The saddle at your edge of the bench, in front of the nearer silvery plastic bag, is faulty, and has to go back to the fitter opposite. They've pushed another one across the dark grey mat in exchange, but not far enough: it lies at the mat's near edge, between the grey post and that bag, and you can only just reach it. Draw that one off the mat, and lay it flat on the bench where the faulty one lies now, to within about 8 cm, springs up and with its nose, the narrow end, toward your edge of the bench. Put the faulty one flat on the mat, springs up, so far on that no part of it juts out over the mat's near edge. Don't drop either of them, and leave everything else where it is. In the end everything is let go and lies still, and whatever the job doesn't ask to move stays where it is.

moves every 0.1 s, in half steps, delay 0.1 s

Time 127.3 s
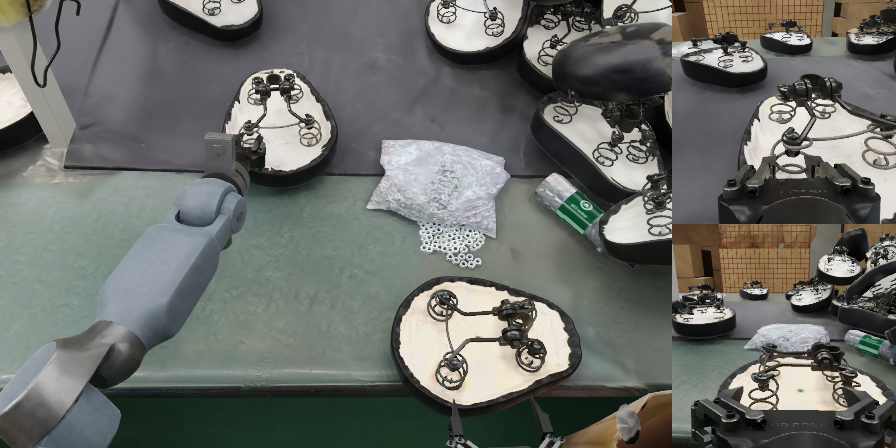C556 R555704322496527596600500504104e553679159 L463715448508545589600500491032e426663297

L504498424
L509498446
L509502446
L503506435
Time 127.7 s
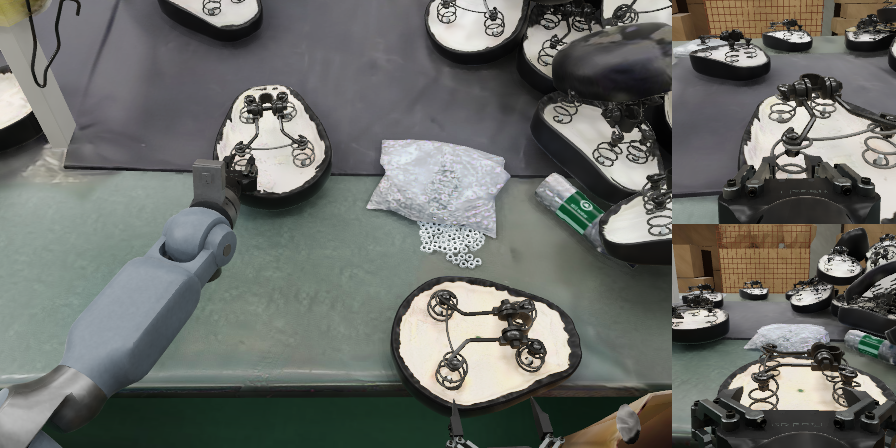C556 R555704322496527596600500504104e553679159 L461715436508544589600500491032e414670287

L501506435
L501506433
L498508427e468532441
L499508433e472530444
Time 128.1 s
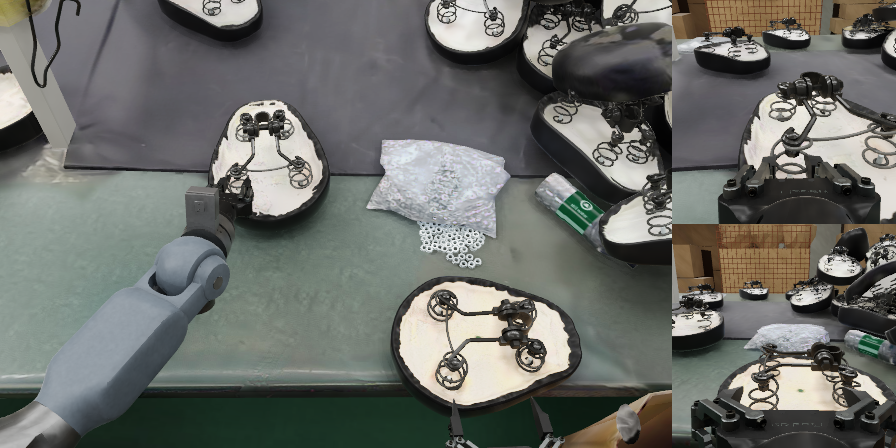C556 R555704322496527596600500504104e553679159 L460717422509544589600500491032e406675278

L500504441
L500500449
L499500458
L500500465
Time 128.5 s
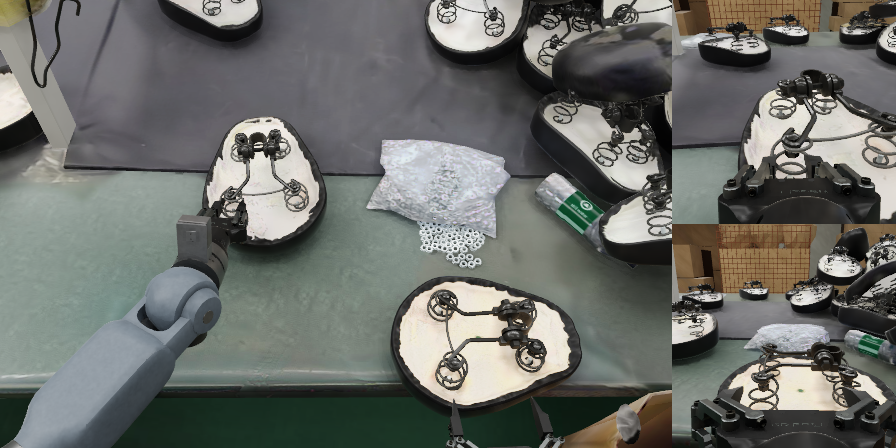C556 R555704322496527596600500504104e553679159 L459717412509545589600499490032e401678270

L501500471
L501500482
L501500484
L502500486
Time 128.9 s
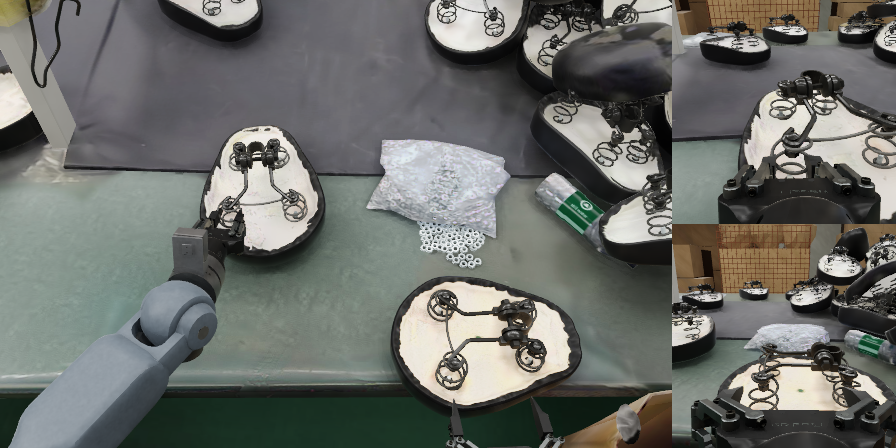C556 R555704322496527596600500504104e553679159 L458718408509545589600499490032e398679267

L502500486
L500500486
L500500486
L500500486
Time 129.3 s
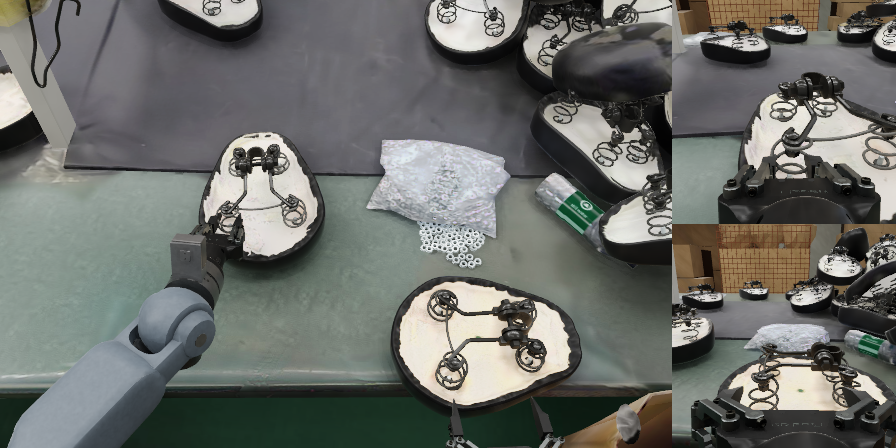C556 R555704322496527596600500504104e553679159 L458718406509545589600499490032e397679265

L501500492
L501500496
hold
L502500498502500500535
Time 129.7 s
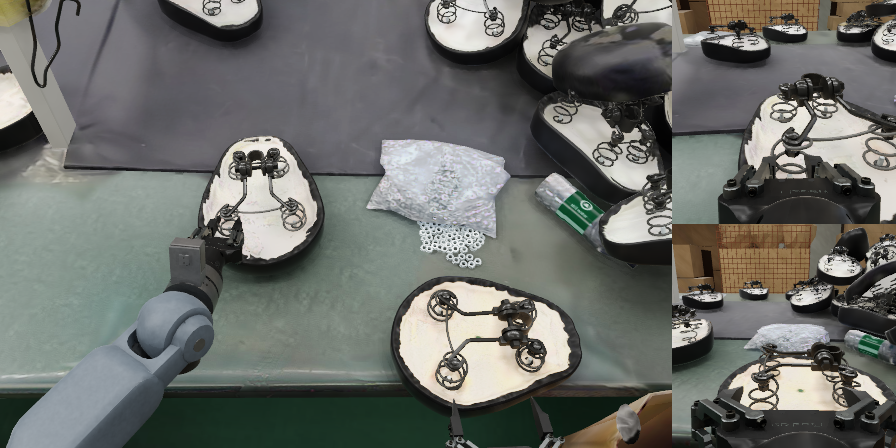C556 R555704322496527596600500504104e553679159 L458718405509545589600499490032e397679264

L502498500502500500535
L502500500500500500531
L500502498498500500513
hold
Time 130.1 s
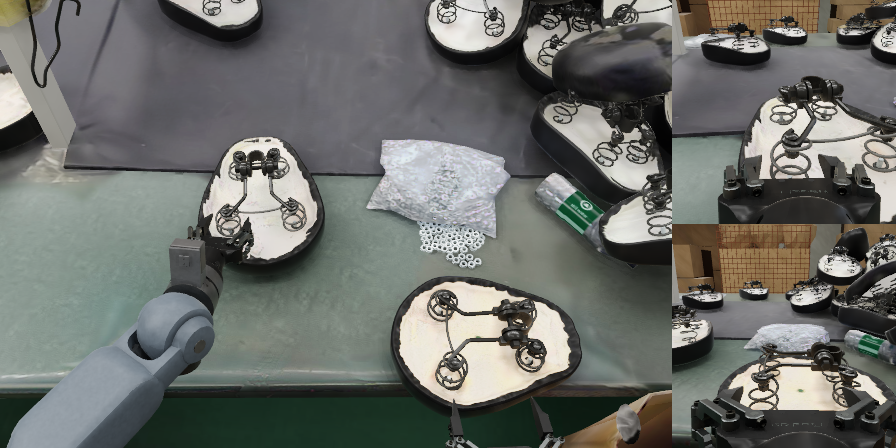C556 R555704322496527596600500504104e553679159 L458717405509544589600499490066e396679264

hold
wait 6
L499496492
L497490484
L500476474500498498505
